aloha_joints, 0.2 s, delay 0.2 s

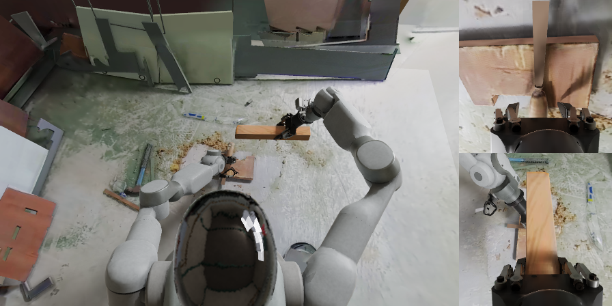R joints 35 58 -98 50 58 2 -63, 617 -181 354, 0 50 -87, 100 0 0, 44. L joints 14 -83 53 -33 92 -17 16, 630 15 46, 49 -22 -84, 16 97 -16, 63. Camera -11 1 1506, 42 1 -91, 5 -100 2
[0.244, -1.452, 0.932, -0.583, 1.606, -0.294, 0.275, 0.65, 0.619, 1.019, -1.713, 0.877, 1.011, 0.038, -1.099, 0.45]

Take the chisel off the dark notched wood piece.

[0.242, -1.451, 0.929, -0.579, 1.603, -0.302, 0.266, 0.24, 0.619, 1.019, -1.713, 0.877, 1.011, 0.038, -1.099, 0.00]
